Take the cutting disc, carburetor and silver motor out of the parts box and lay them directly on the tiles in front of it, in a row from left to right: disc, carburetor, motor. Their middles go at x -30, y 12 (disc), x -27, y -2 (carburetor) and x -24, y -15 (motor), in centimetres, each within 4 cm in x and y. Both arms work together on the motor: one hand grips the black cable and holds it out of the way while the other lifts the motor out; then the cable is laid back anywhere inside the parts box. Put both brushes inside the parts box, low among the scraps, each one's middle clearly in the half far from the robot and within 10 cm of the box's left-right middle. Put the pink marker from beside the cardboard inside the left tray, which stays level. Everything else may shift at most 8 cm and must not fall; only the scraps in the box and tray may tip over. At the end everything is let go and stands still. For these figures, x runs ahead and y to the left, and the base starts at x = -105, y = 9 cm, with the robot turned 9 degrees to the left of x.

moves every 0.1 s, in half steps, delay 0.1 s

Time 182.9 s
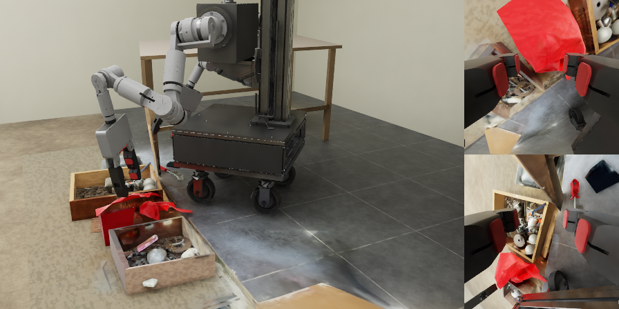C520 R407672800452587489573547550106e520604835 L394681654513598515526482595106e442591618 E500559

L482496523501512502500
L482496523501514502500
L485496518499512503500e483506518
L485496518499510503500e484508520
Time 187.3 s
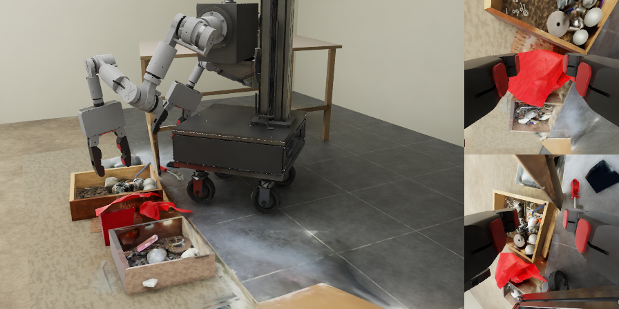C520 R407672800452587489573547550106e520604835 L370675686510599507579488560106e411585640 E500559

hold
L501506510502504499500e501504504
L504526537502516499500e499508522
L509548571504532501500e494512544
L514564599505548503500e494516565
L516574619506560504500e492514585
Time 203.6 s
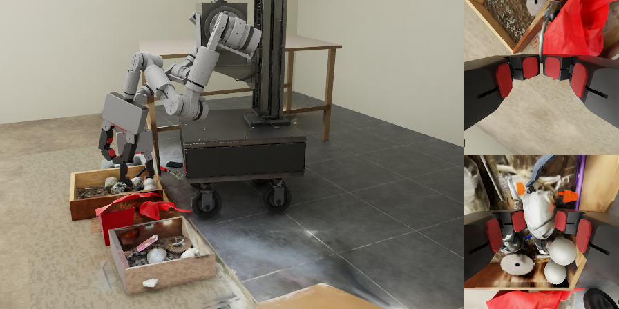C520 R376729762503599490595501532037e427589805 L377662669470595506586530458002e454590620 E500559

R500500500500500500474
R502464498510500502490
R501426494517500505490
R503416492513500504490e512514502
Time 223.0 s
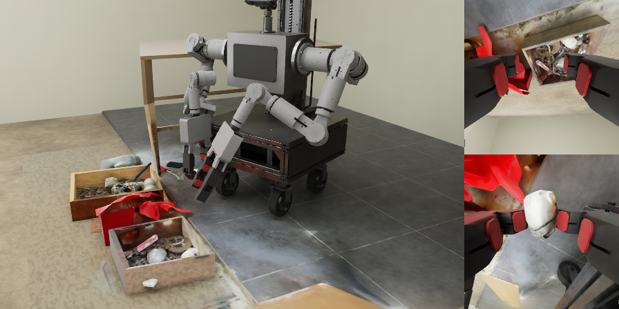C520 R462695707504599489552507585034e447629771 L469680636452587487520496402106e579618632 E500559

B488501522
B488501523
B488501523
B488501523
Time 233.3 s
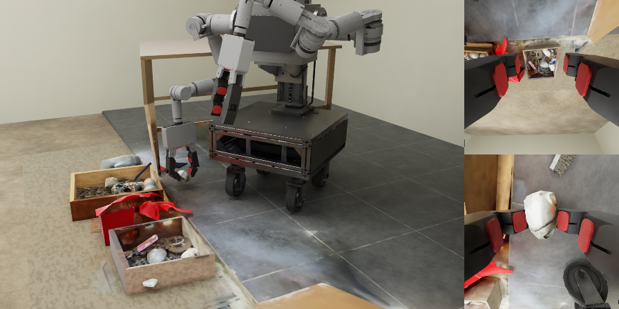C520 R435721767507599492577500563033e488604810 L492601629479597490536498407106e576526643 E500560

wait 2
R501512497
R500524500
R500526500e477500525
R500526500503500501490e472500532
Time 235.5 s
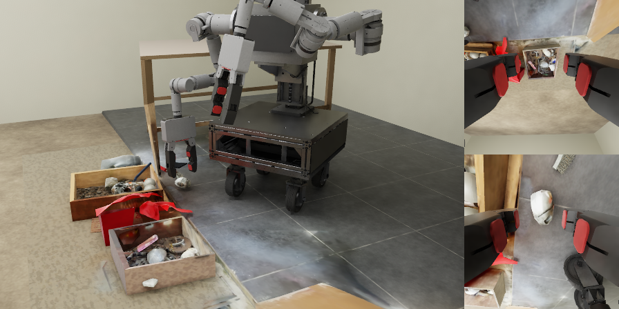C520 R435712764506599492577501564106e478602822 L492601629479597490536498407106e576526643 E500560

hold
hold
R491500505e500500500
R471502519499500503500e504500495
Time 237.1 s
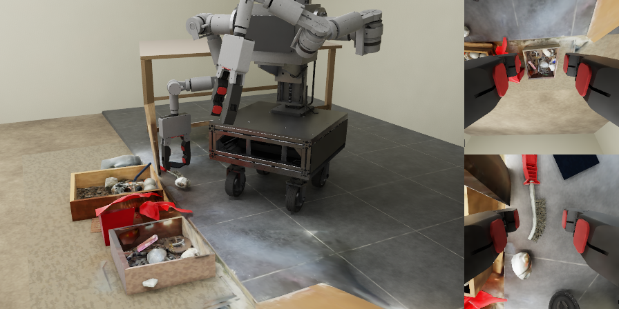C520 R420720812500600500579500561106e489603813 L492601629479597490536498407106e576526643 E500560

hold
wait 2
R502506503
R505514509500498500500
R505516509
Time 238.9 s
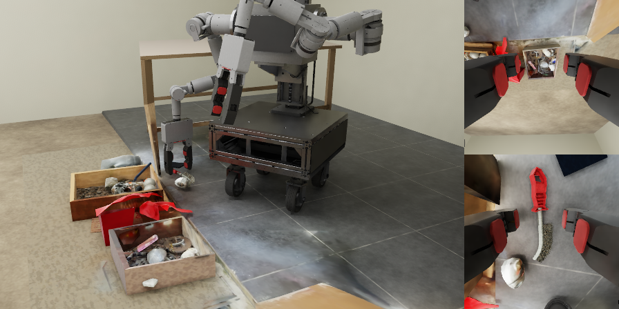C520 R423728813500600499577500564106e489601821 L492601629479597490536498407106e576526643 E500560

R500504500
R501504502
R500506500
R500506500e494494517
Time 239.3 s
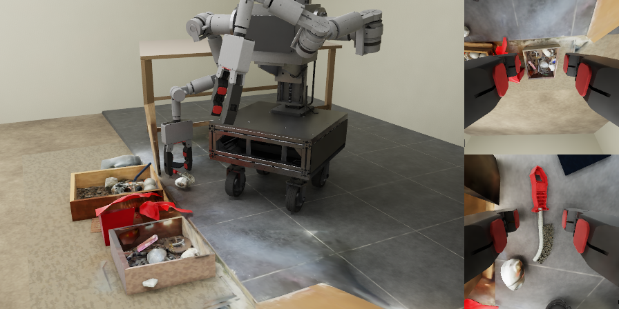C520 R423730813500600499577500564106e489600824 L492601629479597490536498407106e576526643 E500560

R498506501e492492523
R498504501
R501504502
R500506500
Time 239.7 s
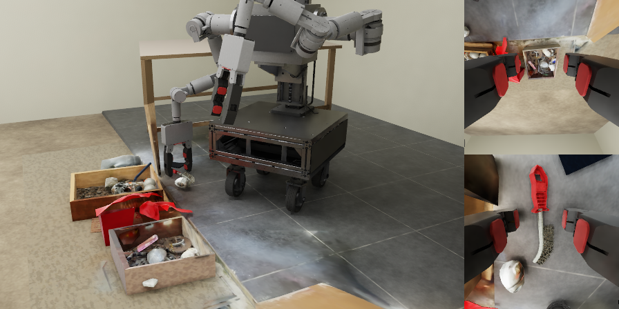C520 R422731813500600499577500564106e487599826 L492601629479597490536498407106e576526643 E500560

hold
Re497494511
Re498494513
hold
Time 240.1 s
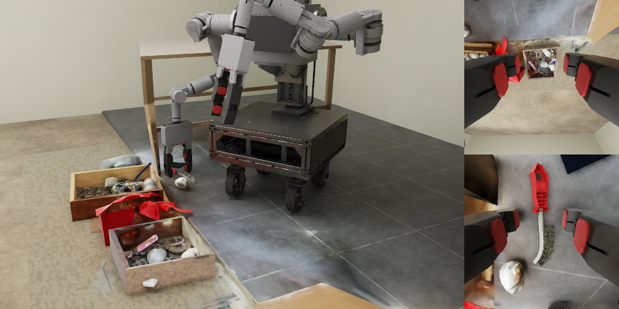C520 R422732813500600499577501564106e487599827 L492601629479597490536498407106e576526643 E500560

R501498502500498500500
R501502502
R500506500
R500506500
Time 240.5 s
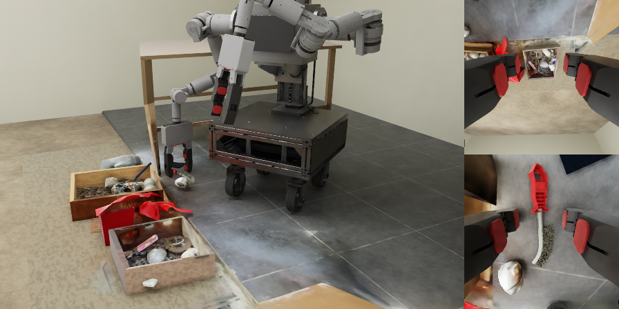C520 R423732814500600499577500564106e487599828 L492601629479597490536498407106e576526643 E500560

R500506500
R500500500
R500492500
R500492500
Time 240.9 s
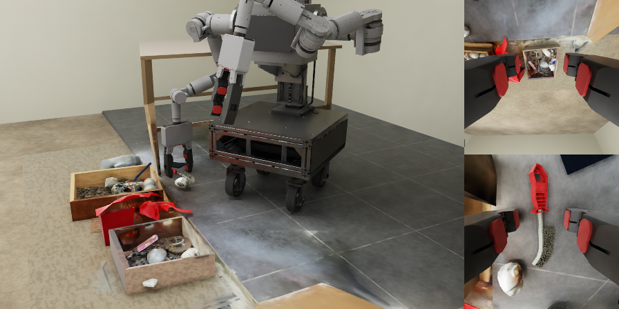C520 R422733814500600499577500564106e486599828 L492601629479597490536498407106e576526643 E500560

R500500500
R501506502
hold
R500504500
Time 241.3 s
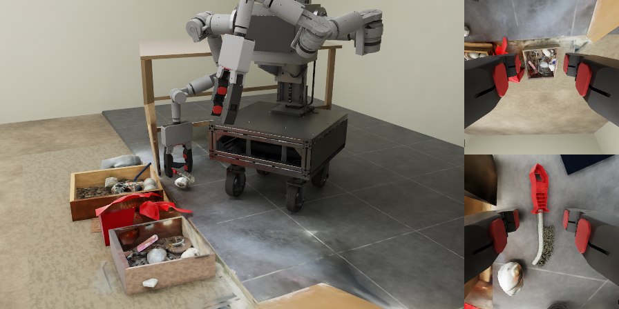C520 R422733814500600499576500564106e486599828 L492601629479597490536498407106e576526643 E500560

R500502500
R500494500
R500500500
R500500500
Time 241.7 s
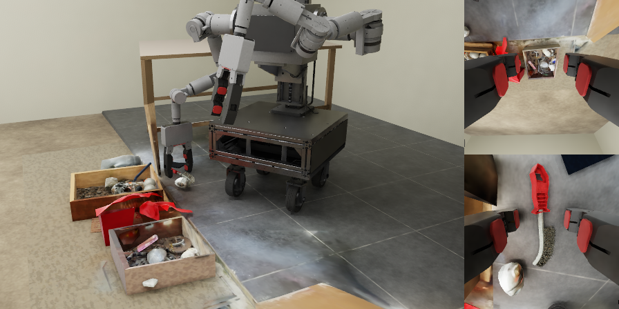C520 R422733813500600499577501564106e486599828 L492601629479597490536498407106e576526643 E500560

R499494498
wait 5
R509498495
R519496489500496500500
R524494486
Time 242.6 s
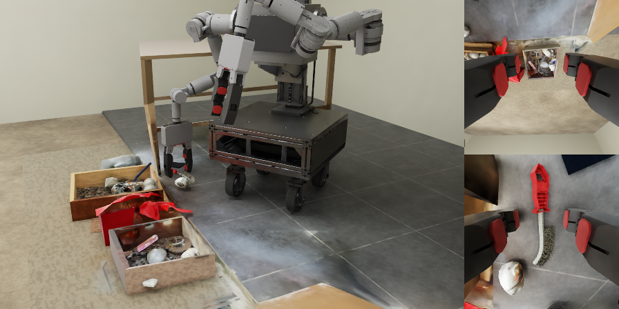C520 R423732813499600499576501565106e487598828 L492601629479597490536498407106e576526643 E500560

R521494488500496500500
R523498487e510486517
R524502486e509484520
R524502486
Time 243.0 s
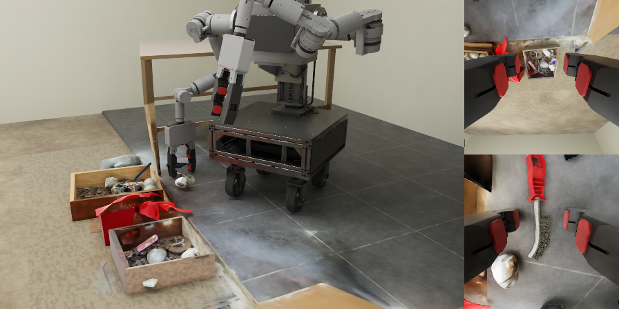C520 R429732810500600500574500567106e491597828 L492601629479597490536498407106e576526643 E500560

R521500488
R509502495
R502504499e489490525
R500504500500500500479e484488532
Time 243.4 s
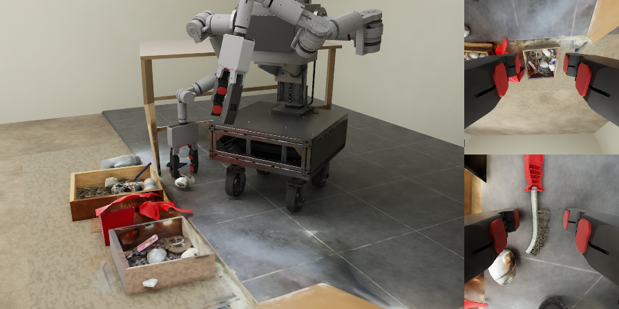C520 R431732807500600499575501567106e493595829 L492601629479597490536498407106e576526643 E500560

R501502502500500500479
R501502502500500500477
R500502500500500500484
R500502500500500500491e488492519
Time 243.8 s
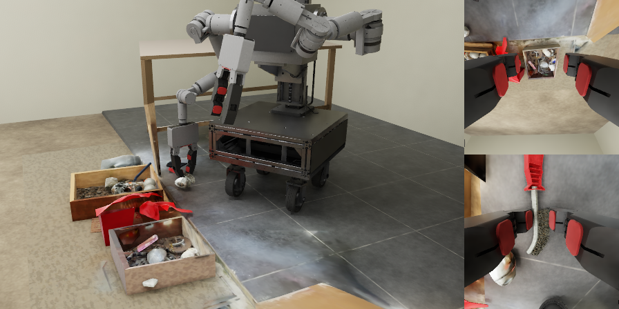C520 R432732808500600499575501566057e491594833 L492601629479597490536498407106e576526643 E500560

R500504500500500500479e485490522
R501504502500500500484
R500504500500500500480
R500506500500500500480
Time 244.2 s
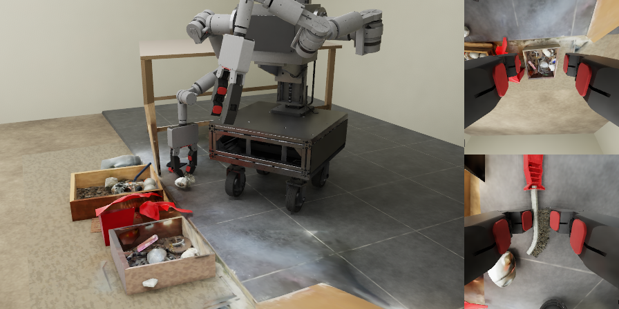C520 R432733808500600499575501567025e489593835 L492601629479597490536498407106e576526643 E500560

R500506500500500500491e487494514
Re487492517
hold
hold
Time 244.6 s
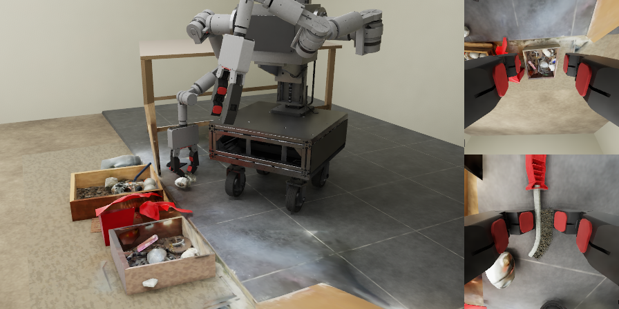C520 R432734807500600499574501567013e487593837 L492601629479597490536498407106e576526643 E500560

hold
R511458482500506500497
R521416468500510500497
R509410456499512503497e519486505
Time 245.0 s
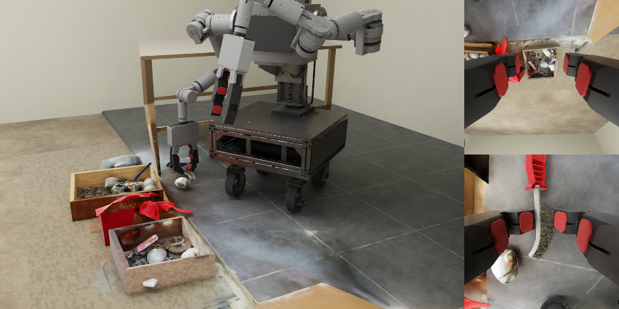C520 R432728806499600500576501565013e489592837 L492601629479597490536498407106e576526643 E500560

R496416440498514504497e502496503
R479422436498514504497
R467428431496514505497
R465432428494514506497
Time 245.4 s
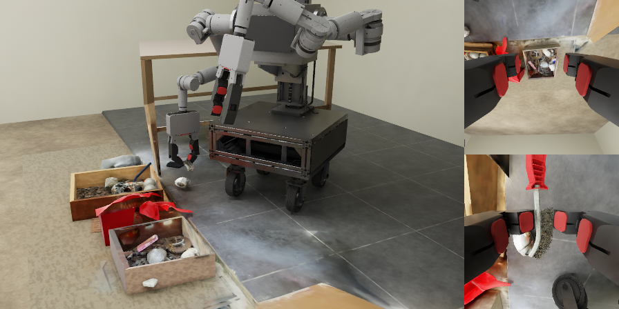C520 R431711794497600499583503556013e490592836 L492601629479597490536498407106e576526643 E500560

R465432428494514506497e462526478
R466430429496514505497e451530475
R465430428497512506497
R478460457498506504497
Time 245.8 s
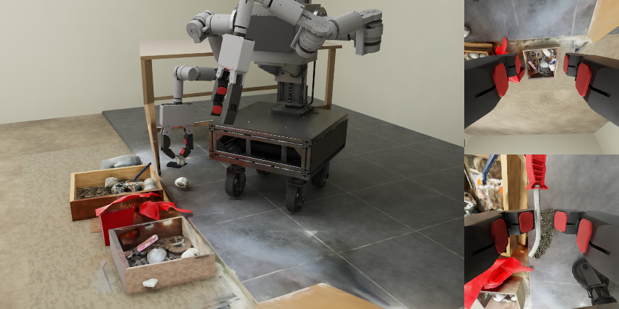C520 R424696778493600495588509547013e484598829 L492601629479597490536498407106e576526643 E500560

R494490490
hold
hold
hold
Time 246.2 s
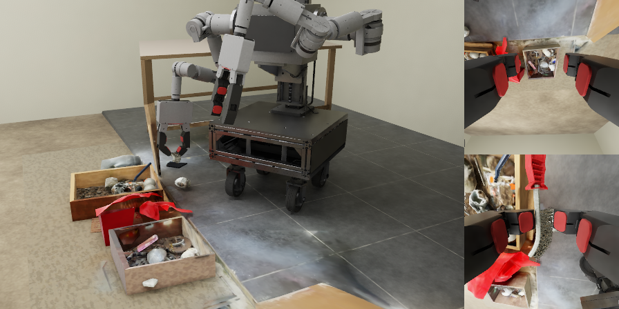C520 R421692772491599493589511545013e481601825 L492601629479597490536498407106e576526643 E500560

R491504496499500503497e499502498
R468512484499500505497e490508490
R436522469499500510497e473516476
R406532457498500513497e460522466
R379536445497502515497e447524456
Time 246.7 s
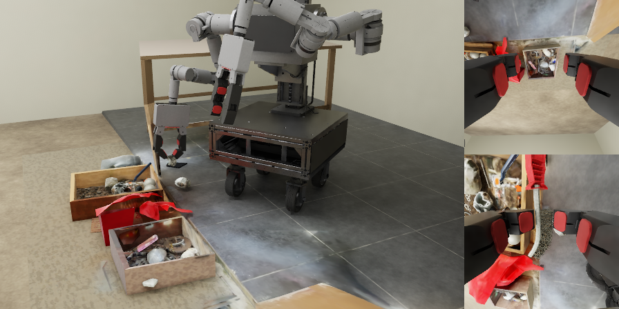C520 R413696770487599493588515545013e478602822 L492601629479597490536498407106e576526643 E500560

R360534437497502518497e442524451
R347532431494502522497e439520445
R337526430494502522497e435516443
R338518431493502520497e427512438
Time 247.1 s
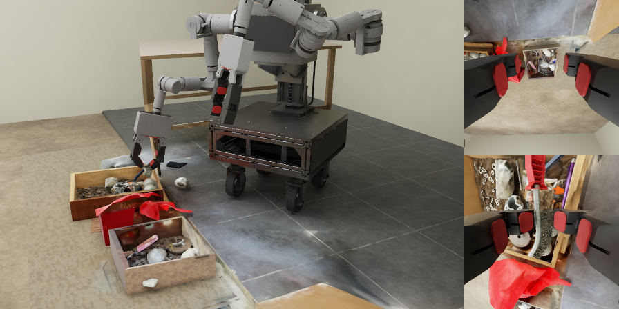C520 R383704757473596491586528543012e465607812 L492601629479597490536498407106e576526643 E500560

R341510432492502518497e430506439
R353504437491504517497e431500440
R367498441492504514497e437494446
R388494449493502511497e444492451
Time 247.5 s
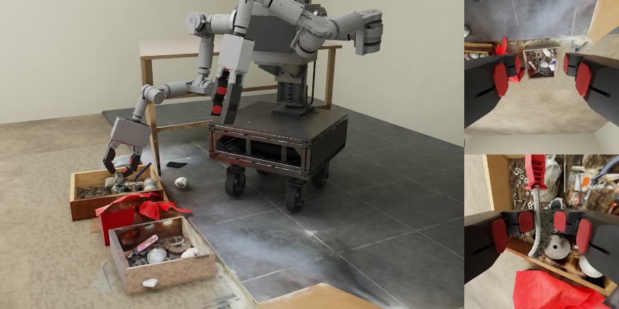C520 R351707743461591487582541540012e451608799 L492601629479597490536498407106e576526643 E500560

R411492457492502509497e456490460
R435492468495502507497e470492471
R464496481e481494483
R485496490e493498495
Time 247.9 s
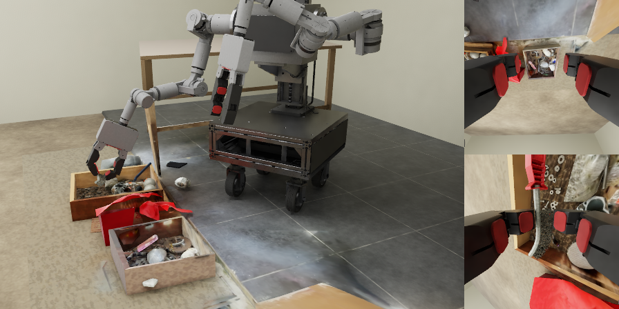C520 R334706735455588484580547537012e442606792 L492601629479597490536498407106e576526643 E500560

R496498498
hold
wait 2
R495510499
R486520496498500501497
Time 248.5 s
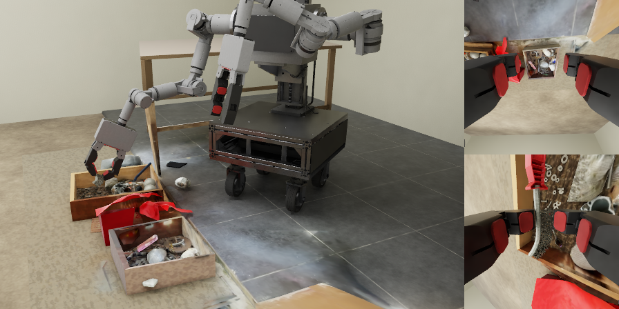C520 R333707735455588484580548537012e441606791 L492601629479597490536498407106e576526643 E500560

R485522495
R484520496
R484522496
R485522495
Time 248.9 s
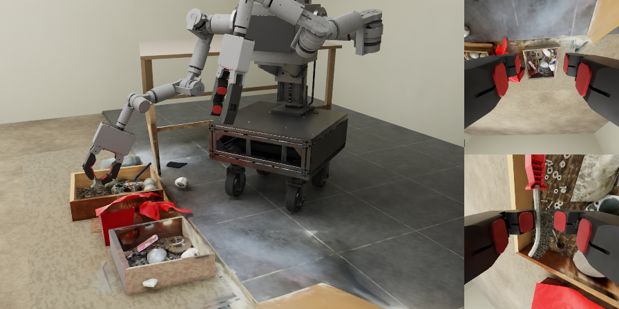C520 R330712734455588483580548537012e439605789 L492601629479597490536498407106e576526643 E500560

R485522495
R485516495
R488516495
R486520496
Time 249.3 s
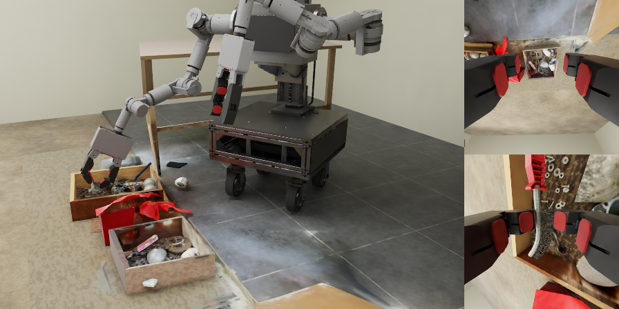C520 R327716733455588483580548537012e435604787 L492601629479597490536498407106e576526643 E500559

R484522496
R485522495497500499497
R485522495
R489514497
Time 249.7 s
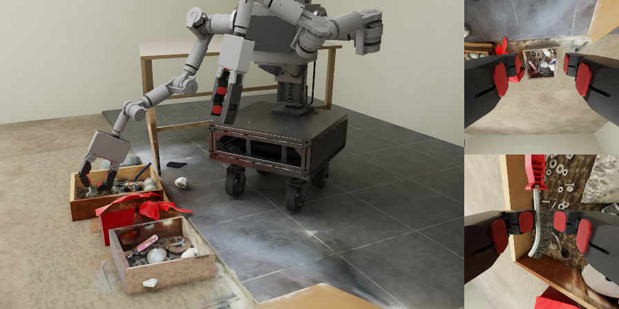C520 R324721732455588482580548536012e431602784 L492601629479597490536498407106e576526643 E500559

R494510497
R496514498
R495514499
R497516499
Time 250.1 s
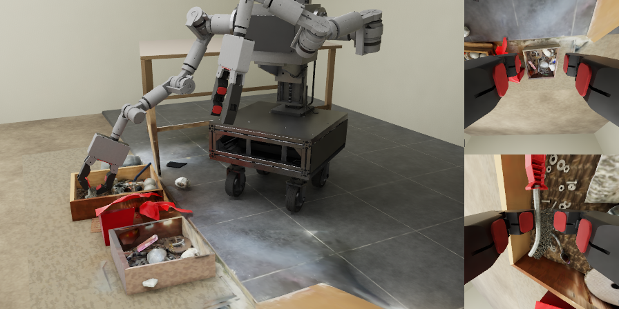C520 R323725731455588482580548536012e429601783 L492601629479597490536498407106e576526643 E500559

R496516498
R495514499
R495504499501500502517
R499496498501500502517
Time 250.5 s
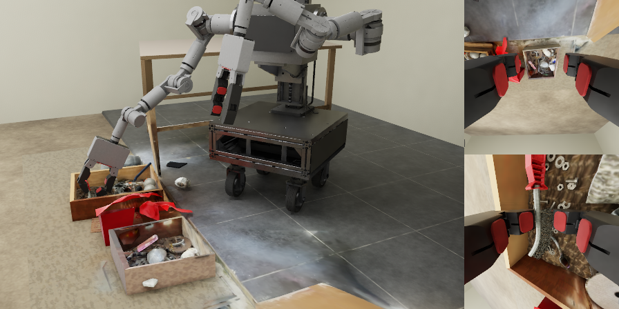C520 R323728731455588482580548536012e427599781 L492601629479597490536498407106e576526643 E500559

R502494499500500500539
R500492500500500500528
R500488500500500500521
R501486502500500500522
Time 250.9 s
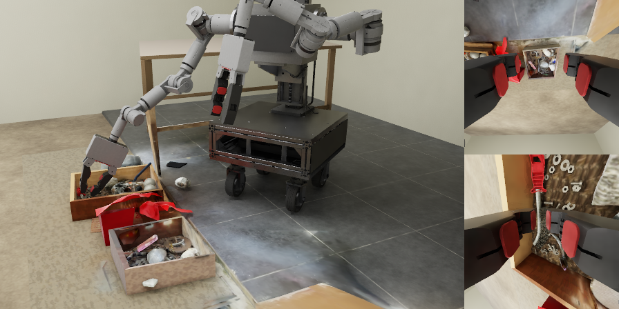C520 R320725731454587482579549535052e427599781 L492601629479597490536498407106e576526643 E500559

R501488502
R502488499500500500508
R523450508500500500506
R545414518
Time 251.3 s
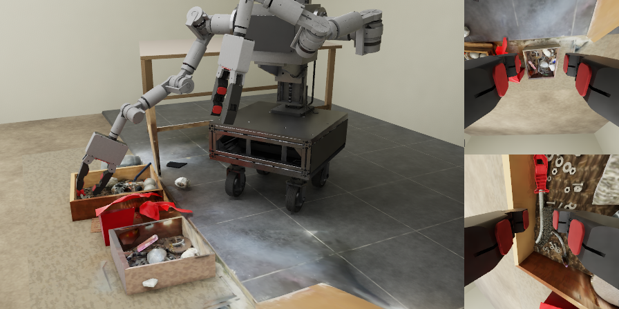C520 R321720731453587482579550535062e430601783 L492601629479597490536498407106e576526643 E500559

R558410525501500497540
R561414525501500497540
R533414513495512507516
R512422505488524516513
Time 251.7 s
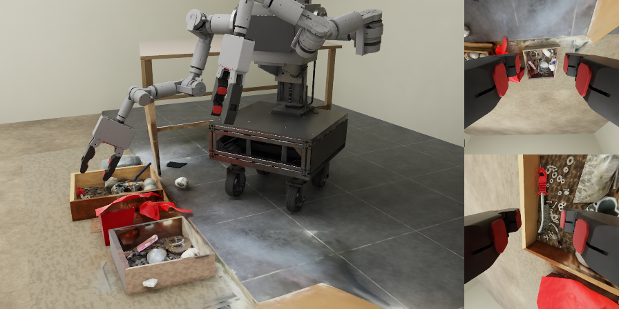C520 R330700735452586482579551533102e442606791 L492601629479597490536498407106e576526643 E500560

R505424501486528520500
R504422502488528519500
R503456501494514510500
R503490501
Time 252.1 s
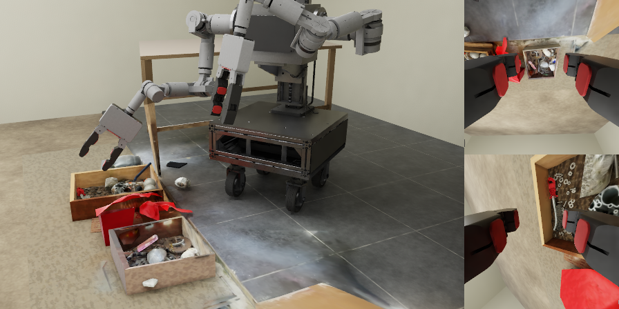C520 R332684735439578484577563513106e456609791 L492601629479597490536498407106e576526643 E500560

hold
hold
hold
R504508507499504498500e504500500
R519524526498514492500e510500497
